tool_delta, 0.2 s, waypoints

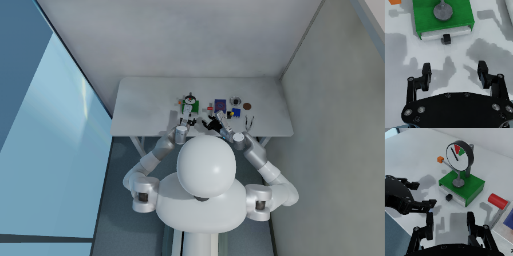R 92 1145 656, -61 34 72, 76 0 65, 45. L -22 1201 693, 14 64 75, 98 -1 -18, 60. Camera 1303, 0 89 47, 100 0 0

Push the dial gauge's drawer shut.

R500500500500500500501 L501498499500500500499
